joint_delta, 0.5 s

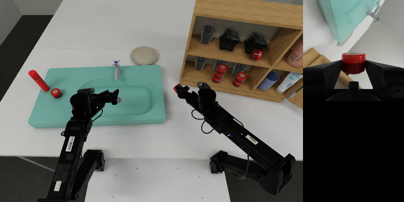R joints 32 59 45 -3 1 53, 303 -103 177, 81 52 -28, -13 62 77, 47. L joints 0 40 40 -17 26 -24, 269 218 198, 85 -45 -25, 28 82 -50, 68. Camera -193 29 837, 54 1 -84, 1 -100 0

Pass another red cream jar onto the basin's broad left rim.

R643537509672493829488 L269557459750501675501
